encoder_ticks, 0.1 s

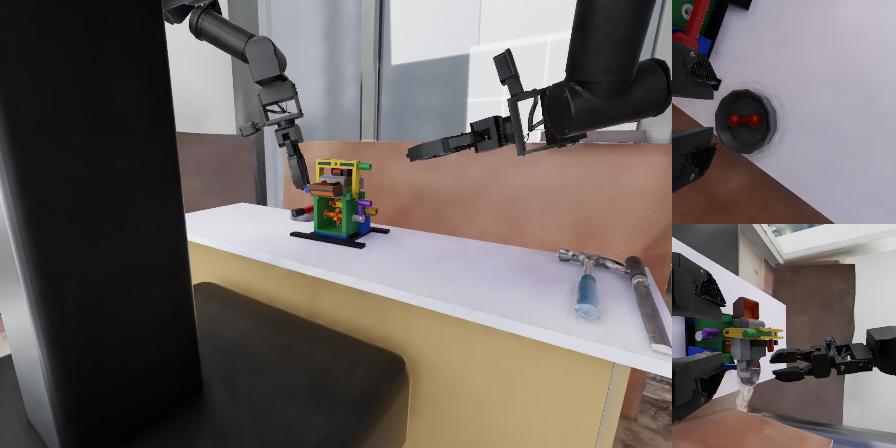R joints -37 -51 91 -53 -59 -54 66, 305 -188 195, -7 96 -27, 100 7 -3, 35. L joints -67 46 -103 -99 -115 -48 -4, 373 164 99, 12 -22 -97, 88 48 0, 29. Camera -368 -459 231, 80 55 -25, 57 -82 0
1632,1472,3080,1444,1371,1428,2804,35,1285,2567,873,922,738,1503,2006,29

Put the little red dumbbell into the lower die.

1632,1472,3080,1444,1371,1428,2804,36,1297,2567,868,948,726,1525,2017,30
